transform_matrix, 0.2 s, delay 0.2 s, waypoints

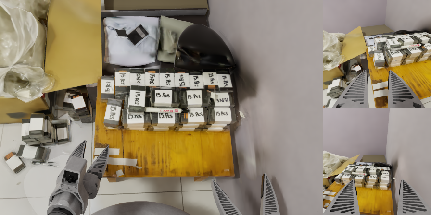R 342 -265 268, 93 -1 -36, 0 -100 3, 119. L 493 86 129, 76 -27 -60, -33 -94 0, 58. Camera 278 11 967, 36 -15 -92, -12 -99 11
right matrix: 0.358 -0.001 0.934 0.342 0.024 -1.000 -0.011 -0.265 0.933 0.027 -0.358 0.268; gripper: 0.119
left matrix: 0.565 -0.331 0.756 0.493 -0.194 -0.944 -0.268 0.086 0.802 0.005 -0.597 0.129; gripper: 0.058

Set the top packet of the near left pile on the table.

left matrix: 0.556 -0.311 0.771 0.525 -0.181 -0.950 -0.253 0.069 0.811 0.001 -0.585 0.107; gripper: 0.059
